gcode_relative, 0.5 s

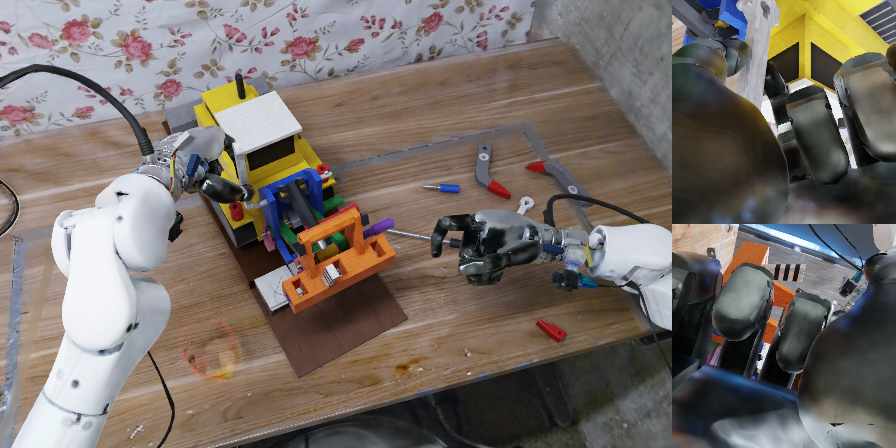R 383 -162 250, -25 86 45, -85 -41 32, 33, tips 50 -132 244, 52 -176 243, 48 -134 149, 70 -130 139, 78 -143 115. L 573 67 269, 11 -48 -87, 99 16 4, 10, tips -21 146 234, -23 164 234, -7 147 143, 14 148 139, 24 161 123. Camera 64 92 893, 54 -16 -83, -29 -96 0

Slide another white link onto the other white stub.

T1 G91 G1 X2.2 Y-5.2 Z-6.2 A-2.9 B-2.7 C1.0 S35.5
T2 G91 G1 X2.0 Y1.1 Z-16.6 A-0.8 B1.5 C1.8 S0.0
